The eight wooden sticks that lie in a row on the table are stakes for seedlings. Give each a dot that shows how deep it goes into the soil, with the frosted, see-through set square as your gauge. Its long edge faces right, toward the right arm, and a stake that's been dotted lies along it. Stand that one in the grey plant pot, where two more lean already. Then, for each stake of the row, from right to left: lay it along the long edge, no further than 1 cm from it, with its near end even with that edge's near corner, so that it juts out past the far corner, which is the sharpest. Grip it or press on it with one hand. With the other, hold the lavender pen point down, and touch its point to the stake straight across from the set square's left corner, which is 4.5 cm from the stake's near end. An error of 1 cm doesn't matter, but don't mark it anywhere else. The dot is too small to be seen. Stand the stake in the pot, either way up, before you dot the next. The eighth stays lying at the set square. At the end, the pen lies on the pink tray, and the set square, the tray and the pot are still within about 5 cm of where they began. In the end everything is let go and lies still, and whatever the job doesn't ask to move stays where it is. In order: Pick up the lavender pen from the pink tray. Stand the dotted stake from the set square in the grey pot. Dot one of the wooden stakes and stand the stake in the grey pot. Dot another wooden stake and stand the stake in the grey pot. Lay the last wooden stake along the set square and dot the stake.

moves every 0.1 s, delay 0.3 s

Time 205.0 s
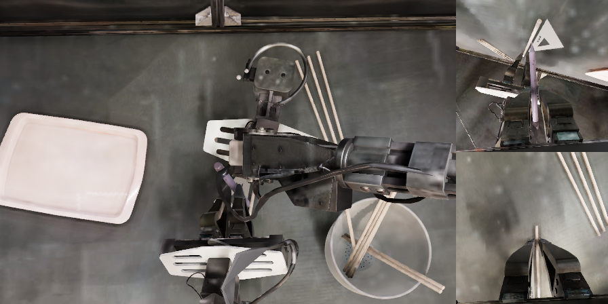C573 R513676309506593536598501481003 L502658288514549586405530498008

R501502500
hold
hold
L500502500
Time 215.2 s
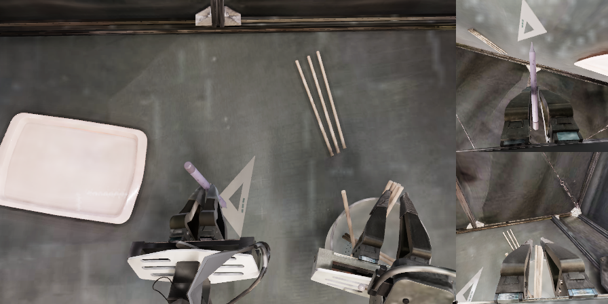C573 R548633281523517596597498477010 L493652287514549586405531497008

R495503537480491504500
R494509539480491503500
R495515539481492502500
R495519538482494502500
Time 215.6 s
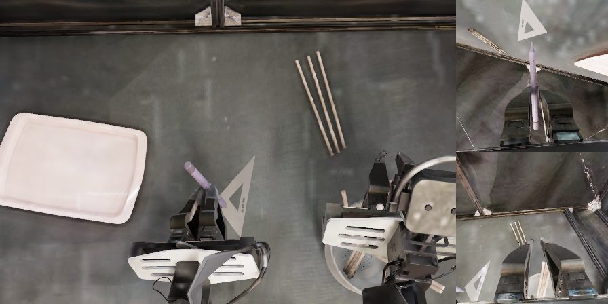C573 R546630293509543590600497492010 L493652287514549586405531497008

R496517530486495502500
R495517530486495502500
R494518531485495501500
R495515530487496502500
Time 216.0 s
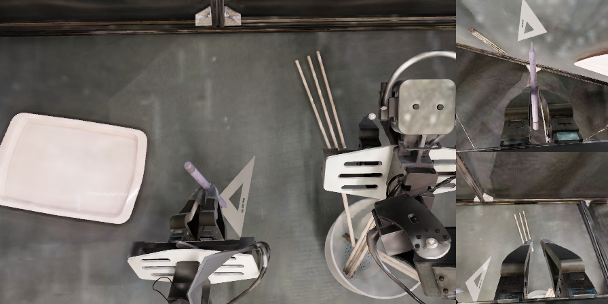C573 R545635304501561579600497501010 L493652287514549586405531497008

R492515532486497502500
R489516534485495502500
R490513532487497503500
R491514532488498504500
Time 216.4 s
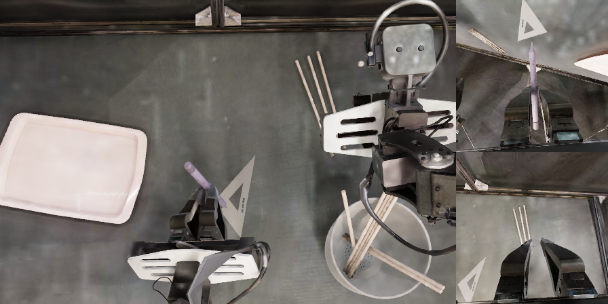C573 R545643315498575566600495508010 L493652287514549586405531497008

R489517533488497504500
R489519535488497504500
R490522535491498504500
R490524533493498503500
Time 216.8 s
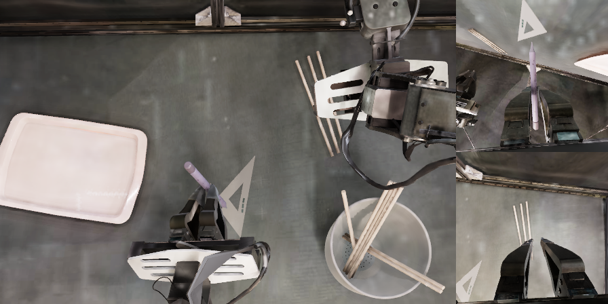C573 R544651324496586551599496514010 L493652287514549586405531497008

R490524530494498503500
R490515524497499503500
R491511520499500504500
R491510519501500504500
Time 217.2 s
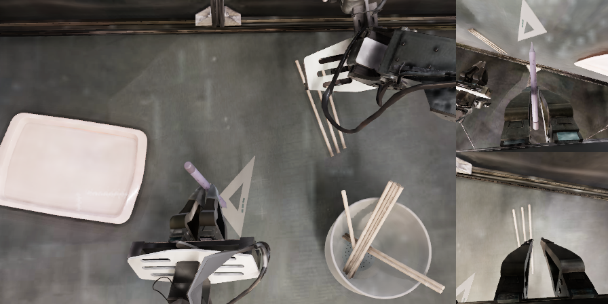C573 R542661333495592539598497518010 L493652287514549586405531497008

R492509519501500503500
R493506518502500503500
R493503516502500503500
R493502514502500503500
